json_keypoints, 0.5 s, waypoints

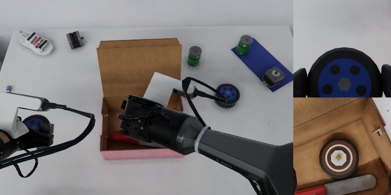R 283 -8 125, 44 -13 -89, -38 -92 -5, 87. L 233 269 166, 60 -5 -80, -14 -99 -4, 70. Camera 5 1 706, 49 2 -87, 1 -100 -2
{"right": {"points": [229.6, 7.7, 231.2, 302.8, 41.5, 127.5, 262.6, -57.3, 122.0]}, "left": {"points": [161.3, 274.3, 262.0, 227.2, 224.1, 164.2, 239.5, 313.0, 168.2]}}

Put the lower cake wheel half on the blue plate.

{"right": {"points": [235.2, 24.7, 199.9, 312.2, 50.6, 96.7, 269.9, -47.8, 96.0]}, "left": {"points": [161.3, 274.6, 262.2, 230.2, 244.5, 165.4, 236.8, 292.8, 167.5]}}
